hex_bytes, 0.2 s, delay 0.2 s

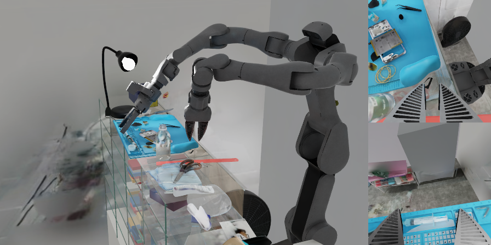R -278 745 1923, -61 75 -24, -19 16 97, 111. L 42 699 1705, -7 92 39, 100 5 6, 28. Camera 768, 0 35 94, 100 0 0

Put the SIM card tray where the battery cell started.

8118037E180080080012269B8807CA76D7618EBCEC
